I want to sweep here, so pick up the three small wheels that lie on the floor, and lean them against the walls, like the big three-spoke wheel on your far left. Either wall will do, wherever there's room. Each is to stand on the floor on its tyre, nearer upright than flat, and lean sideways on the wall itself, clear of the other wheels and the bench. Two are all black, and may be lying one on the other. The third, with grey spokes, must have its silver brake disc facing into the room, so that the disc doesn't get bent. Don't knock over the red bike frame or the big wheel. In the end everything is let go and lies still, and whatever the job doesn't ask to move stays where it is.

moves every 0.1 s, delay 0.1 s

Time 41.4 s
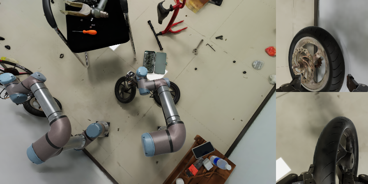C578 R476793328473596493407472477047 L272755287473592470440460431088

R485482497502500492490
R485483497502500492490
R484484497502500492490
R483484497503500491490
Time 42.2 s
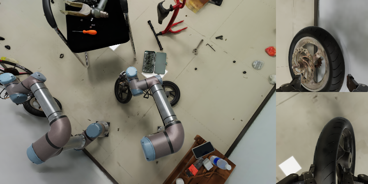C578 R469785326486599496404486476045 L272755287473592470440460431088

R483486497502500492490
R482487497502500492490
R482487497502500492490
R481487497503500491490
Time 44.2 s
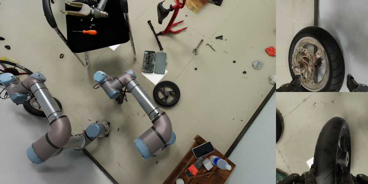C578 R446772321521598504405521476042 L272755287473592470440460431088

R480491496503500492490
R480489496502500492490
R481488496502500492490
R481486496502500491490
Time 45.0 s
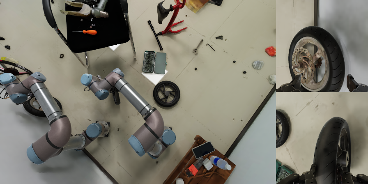C578 R437767318534594508409535477042 L272755287473592470440460431088

R484484497502500493490
R488488498502500495490
R492492499502500497490
R495495500
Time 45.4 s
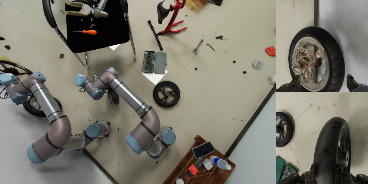C578 R434764318539591509411540477042 L272755287473592470440460431088

R498497500
R499498500
hold
hold
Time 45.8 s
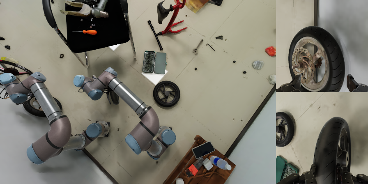C578 R433763317540591510412541478042 L272755287473592470440460431088

hold
R504497507500501500490
R517491524500503500490
R539482549499505501490
R568472577499508501490
R600461601499512501490
R587466585500510501490
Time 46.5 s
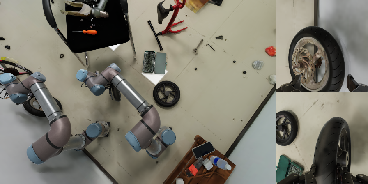C578 R441760327540591508411541481042 L272755287473592470440460431088

R614457595500512501490
R588467568500509501490
R620458578500511501490
R594468557500509501490
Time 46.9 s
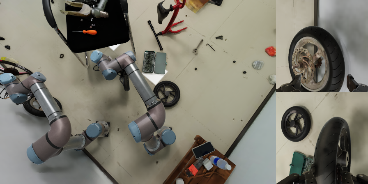C578 R464751349540591504409540489042 L272755287473592470440460431088

R631457566500512501490
R603467548500509500490
R640457553500512500490
R610466537500509500490
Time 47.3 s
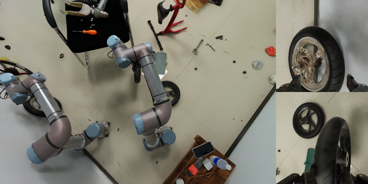C578 R491742365540592500408540497042 L272755287473592470440460431088

R644457537500512500490
R612466525500509500490
R641458520500512500490
R609468512501509500490
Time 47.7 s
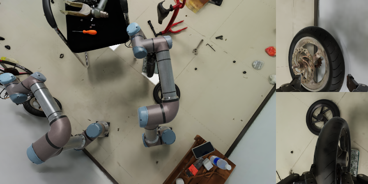C578 R521733374540592497408540505042 L272755287473592470440460431088

R632461506501511499490
R600470501500508499490
R617466494500509499490
R620465487500510499490
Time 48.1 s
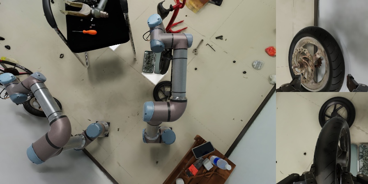C578 R549725377540592494409540513042 L272755287473592470440460431088

R597472488500508499490
R590473485500507499490
R568479486500506499490
R547485489500504500490
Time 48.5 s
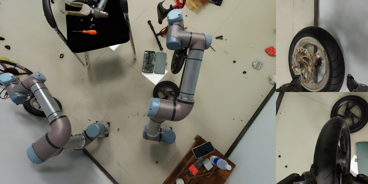C578 R574718374540591491411541519042 L272755287473592470440460431088

R529490493
R516494496
R508496498
R504498499
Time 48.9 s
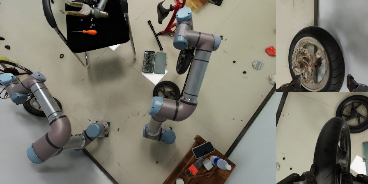C578 R583716372540591489411541522042 L272755287473592470440460431088

R502499499
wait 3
R508502501
R531507504500502500490
R568516508500505501490
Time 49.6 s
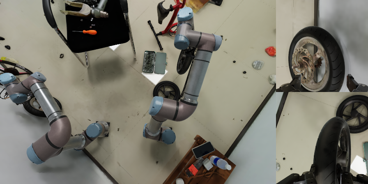C578 R584715372540591489411541522042 L272755287473592470440460431088

R612527508500508501490
R601525507500508501490
R637532499501510501490
R606525497501508501490
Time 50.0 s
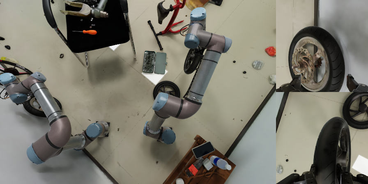C578 R604720374538591487412540526042 L272755287473592470440460431088

R646535484501510501490
R614528484500508501490
R658539465500511501490
R624531469500509501490
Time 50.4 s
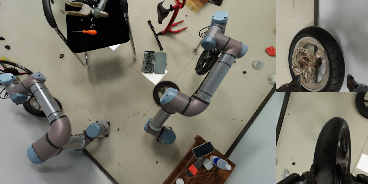C578 R634727372537592485414540533042 L272755287473592470440460431088

R594523474500506501490
R629533452501509500490
R601526460501507500490
R651540426501511500490
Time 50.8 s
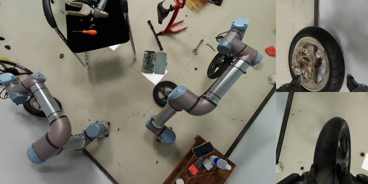C578 R663734364535592483417539539042 L272755287473592470440460431088

R620533437500509500490
R591525450500506500490
R619534420500509500490
R592527435500507500490
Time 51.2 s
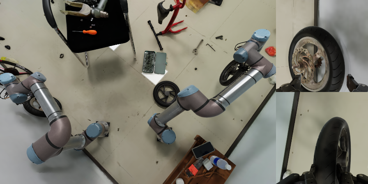C578 R692742350534592481420539545042 L272755287473592470440460431088

R629540395500510499490
R601532414500508499490
R575524433500506499490
R591531405500508499490
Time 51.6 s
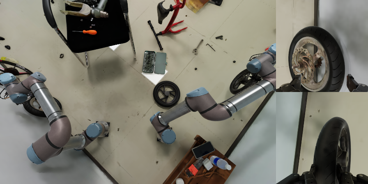C578 R718749330532592478423539551042 L272755287473592470440460431088

R568524426500506500490
R589533392500508500490
R568527414500506500490
R574531396499507499490
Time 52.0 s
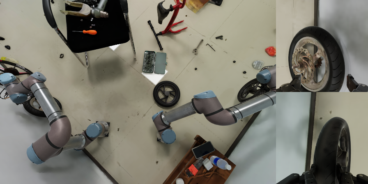C578 R737755310531592476426539555042 L272755287473592470440460431088

R569530395499507499490
R553524417499505499490
R541519432499504500490
R525513457
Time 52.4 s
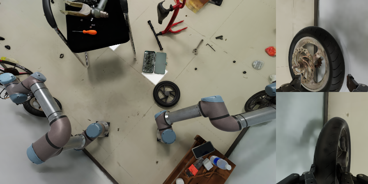C578 R753762287531592474430540559042 L272755287473592470440460431088

R515508474
R508505486
R505503494
R503502497
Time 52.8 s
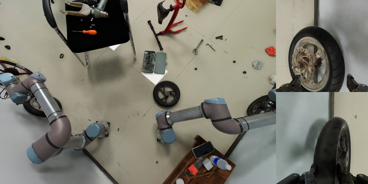C578 R758764279530592473430540559042 L272755287473592470440460431088

R502501499
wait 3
R502503499501500501490
R504505497502500501490
R504506496503500502490
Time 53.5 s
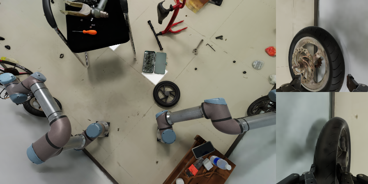C578 R758764279530592473430540560042 L272755287473592470440460431088

R505506496503500502490
R505506496503500503490
R504506496502500503490
R504505497502500502490
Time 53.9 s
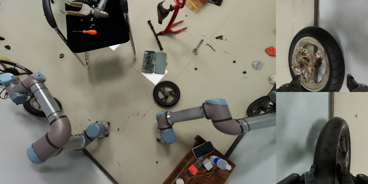C578 R759766278528593475430537561042 L272755287473592470440460431088

R503505497
R503504497502500502490
R503504497
R503504498
